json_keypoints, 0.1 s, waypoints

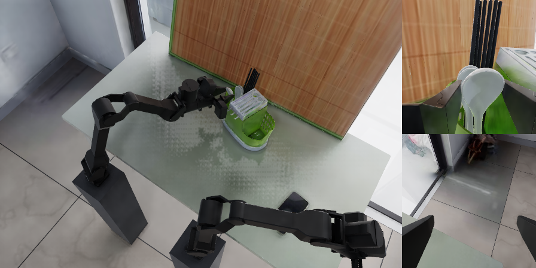R 188 -649 251, 30 -68 -67, -92 -40 0, 86. L 500 -28 174, 86 -49 -15, -48 -87 13, 35. Camera -211 -385 1183, 43 29 -86, 56 -83 0
{"right": {"points": [152.1, -567.4, 331.3, 236.6, -627.3, 250.9, 139.7, -669.9, 250.5]}, "left": {"points": [397.6, 31.2, 191.5, 487.2, -52.2, 177.5, 513.7, -4.0, 170.3]}}

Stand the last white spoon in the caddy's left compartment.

{"right": {"points": [150.9, -566.8, 331.4, 236.1, -626.1, 251.1, 139.4, -669.7, 250.8]}, "left": {"points": [397.5, 31.2, 180.3, 488.6, -49.5, 165.9, 512.3, -6.5, 159.9]}}
